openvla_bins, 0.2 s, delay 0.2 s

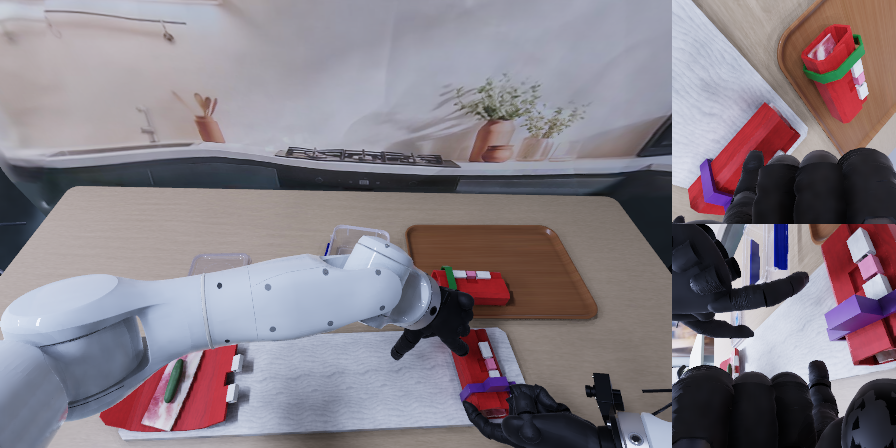R 262 259 568, 1 1 100, 100 -4 -1, 84, tips -36 -102 209, -29 -208 200, -10 -146 111, 0 -145 100, 18 -139 91. L 157 184 641, -16 64 76, 98 -1 21, 92, tips -27 86 210, -17 204 208, -2 137 116, 12 137 103, 26 136 94. Camera 698, 0 -69 -72

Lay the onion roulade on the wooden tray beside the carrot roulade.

127 120 137 100 128 128 237 128 128 128 128 128 128 128 128 128 128 128 128 128 128 128 109 125 125 128 128 128 248 128 128 128 128 128 128 128 128 128 128 128 128 128 128 128
